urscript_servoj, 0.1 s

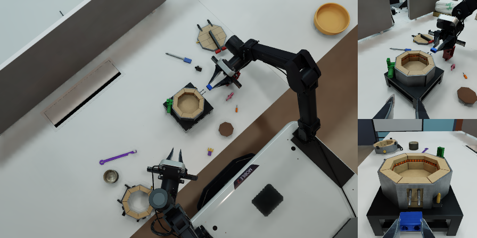R joints -2 122 82 -44 -79 -86, 405 -149 104, 5 98 -19, 100 -5 0, 23. L joints -4 54 33 5 48 16, 292 155 227, 58 -79 -21, -81 -59 -2, 24. Camera 204 200 1200, 17 -13 -98, -69 -73 -2
servoj([-0.0335, 2.1229, 1.4319, -0.7745, -1.3839, -1.5068]) # right
rq_move(188) # right
servoj([-0.0776, 0.9406, 0.5786, 0.0837, 0.8388, 0.2733]) # left
rq_move(185) # left

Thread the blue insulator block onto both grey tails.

servoj([-0.0523, 2.1144, 1.4379, -0.7878, -1.3599, -1.5224]) # right
rq_move(218) # right
rq_move(184) # left
